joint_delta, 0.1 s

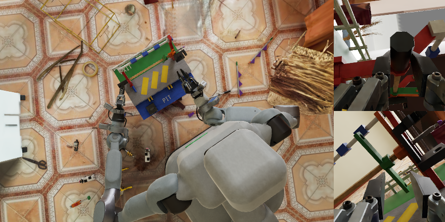R joints -80 55 -18 113 33 46 34, 403 -113 407, 99 7 13, 13 -80 -59, 30. L joints 55 -29 15 -95 -131 8 38, 509 168 417, 74 -67 10, -14 0 99, 22. Camera 223 91 1533, 4 -3 -100, -56 -83 0

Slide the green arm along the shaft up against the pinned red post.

R486519540507629503387499 L500500500500500500500478
